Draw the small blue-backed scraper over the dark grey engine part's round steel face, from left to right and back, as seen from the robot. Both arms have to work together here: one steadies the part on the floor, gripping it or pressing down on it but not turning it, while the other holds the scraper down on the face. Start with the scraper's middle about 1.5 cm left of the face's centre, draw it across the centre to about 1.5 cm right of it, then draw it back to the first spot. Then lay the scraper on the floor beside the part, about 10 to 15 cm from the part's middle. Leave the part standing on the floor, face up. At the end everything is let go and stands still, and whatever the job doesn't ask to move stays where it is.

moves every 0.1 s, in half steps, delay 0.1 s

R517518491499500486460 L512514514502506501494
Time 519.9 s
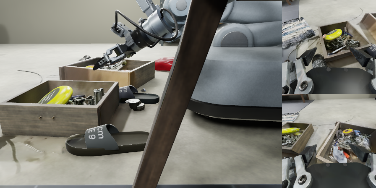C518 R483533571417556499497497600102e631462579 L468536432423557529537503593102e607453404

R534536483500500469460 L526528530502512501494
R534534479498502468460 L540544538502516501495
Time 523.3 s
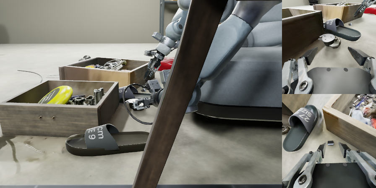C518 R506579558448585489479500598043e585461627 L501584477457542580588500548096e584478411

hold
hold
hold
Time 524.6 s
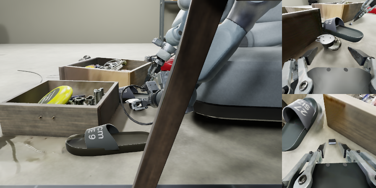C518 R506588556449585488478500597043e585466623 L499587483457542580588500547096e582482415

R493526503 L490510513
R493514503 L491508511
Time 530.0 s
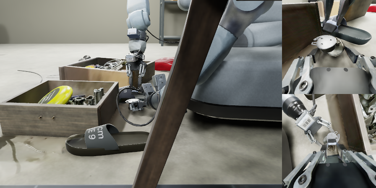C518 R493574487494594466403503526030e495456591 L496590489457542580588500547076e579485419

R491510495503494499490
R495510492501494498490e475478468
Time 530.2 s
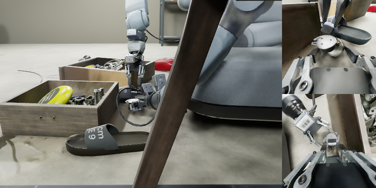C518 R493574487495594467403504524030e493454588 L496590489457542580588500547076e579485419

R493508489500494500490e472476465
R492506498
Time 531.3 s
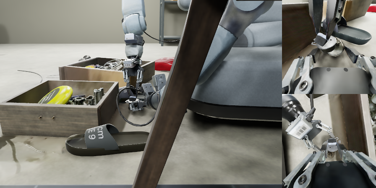C518 R492578481497594467402504521030e490454580 L496590489457542580588500547076e579485419

R501508498e492494486
R499504506
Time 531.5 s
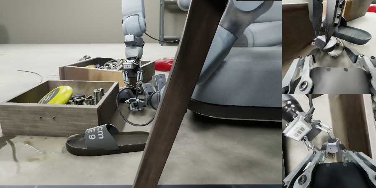C518 R492579481497594467402505521030e490453579 L496590489457542580588500547076e579485419

R496502511
R499502518
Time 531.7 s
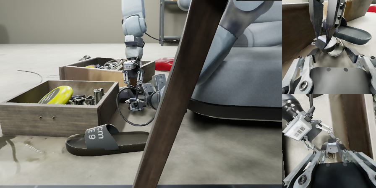C518 R492579482497594467402504521030e489453579 L496590489457542580588500547076e579485419

R501502522
R503500523
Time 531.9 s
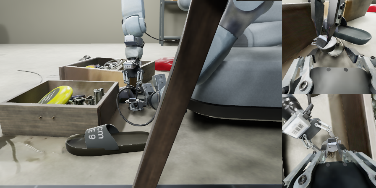C518 R492579483497594467402504521030e489453580 L496590489457542580588500547076e579485419

R504500521
R504500516
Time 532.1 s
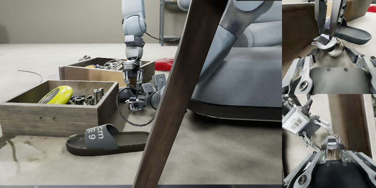C518 R492580486497594467402504522030e490452582 L496590489457542580588500547076e579485419

R503500514
R502500515
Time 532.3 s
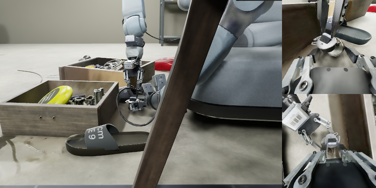C518 R492580487497594467402504522030e490452583 L496590489457542580588500547076e579485419

R502500513
R504500509e495490501
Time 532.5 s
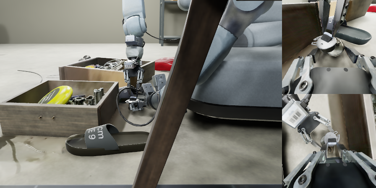C518 R492580488497594467402504522030e490451583 L496590489457542580588500547076e579485419

R504500509e494490499
R503500507
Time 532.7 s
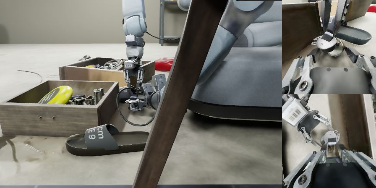C518 R492580489497594467402504521030e489451583 L496590489457542580588500547076e579485419

hold
hold
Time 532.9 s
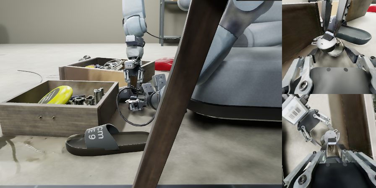C518 R492580489497594467402504521029e489450583 L496590489457542580588500547076e579485419

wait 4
R499500497
R498500492
R498500485
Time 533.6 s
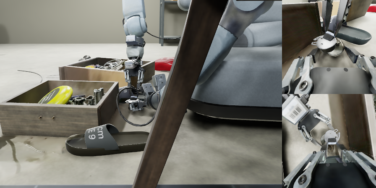C518 R493580488497594467402504521029e489450583 L496590489457542580588500547076e579485419

R496500479
R497502477
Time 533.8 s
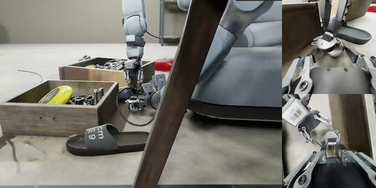C518 R493580487497594467402504521029e489451582 L496590489457542580588500547076e579485419

R496502479
R497502482
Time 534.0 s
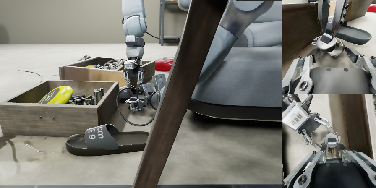C518 R493580485497594467402504521029e489451580 L496590489457542580588500547076e579485419

R496502484
R496502484
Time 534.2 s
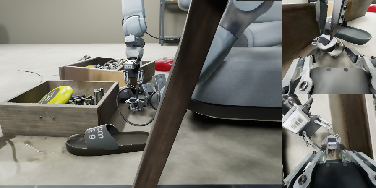C518 R492580484497594467402504521029e489451579 L496590489457542580588500547076e579485419

R497500486
R498500487
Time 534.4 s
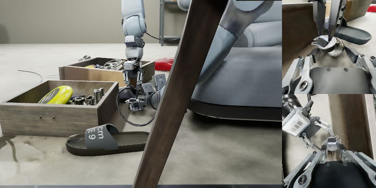C518 R492580482497594467402504521029e489452578 L496590489457542580588500547076e579485419

R498502487
R499502490
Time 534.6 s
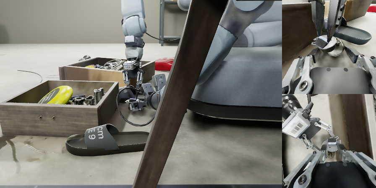C518 R492580481497594467402504521029e489452578 L496590489457542580588500547076e579485419

R498500496
hold
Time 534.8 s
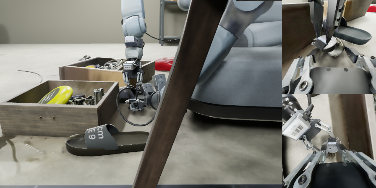C518 R492580481497594467402504521029e489452577 L496590489457542580588500547076e579485419

hold
R503476502500500500490 L501502498498500499520
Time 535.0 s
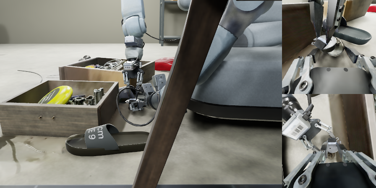C518 R492580481497594467402504521029e488452577 L496590489457542580588500547076e579485419

R508452507 L501502498498500499520
R531460514499500502490 L509492482500500500518
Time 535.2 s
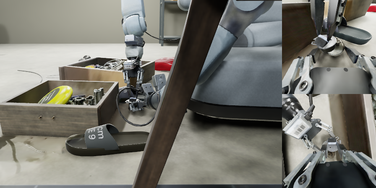C518 R492576483497595468402504521029e488451579 L496591488457543580588500547089e579485419

R557482522 L520480467500502500507
R569498525499498502490 L522480464
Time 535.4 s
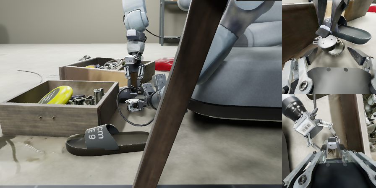C518 R496574485495594467402502522029e489450583 L497589485457543580588500547095e580483417

R572502525 L522476467
R573504526 L522470467
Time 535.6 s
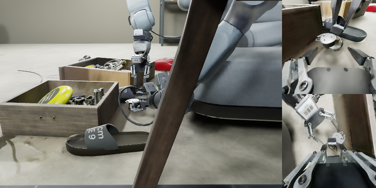C518 R502574487494594467402501522029e490451585 L499587482457543580588500547096e582481414

R569506525 L523472465
R569508525499500502490 L519464472
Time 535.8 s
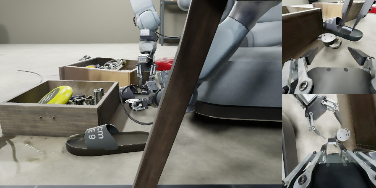C518 R508575490494594467402501521029e492453588 L501585478457543579588500547096e584478411

R569508525e514514511 L519456476
R573508526e510512506 L517458480
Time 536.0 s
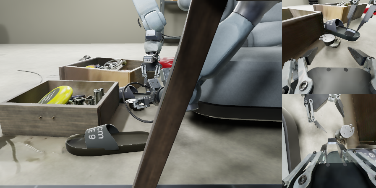C518 R514575493492594467403500522029e494454589 L502581475457543580588500547096e586475408

R551526519 L514458485
R533542515 L511460490
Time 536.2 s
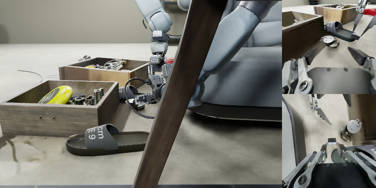C518 R519577495493594466402500522029e495456589 L503577473457543580588500547096e588472406

R524548514 L510464492
R519538511 L510470495
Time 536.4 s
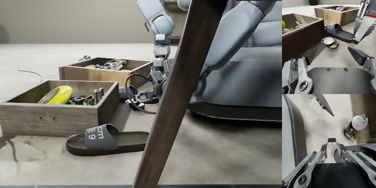C518 R521581496493594467402500522029e496458589 L504574472457543580588500547096e590470404

R511532504 L508482498e515492502
R505526503 L504492500e511500509
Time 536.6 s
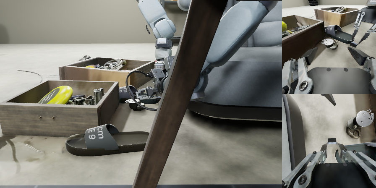C518 R523584497493594467402500522029e497460589 L505572471458543580588500547096e591469404

R502522501e515518502
R502520501e516518505
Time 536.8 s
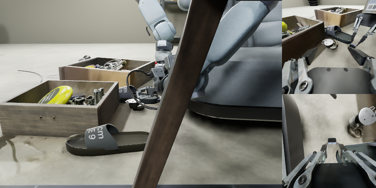C518 R523587497493594467402500521029e499462589 L504572471457543580588500547096e592469404

R502518501 L504500505
R500516500 L504500505
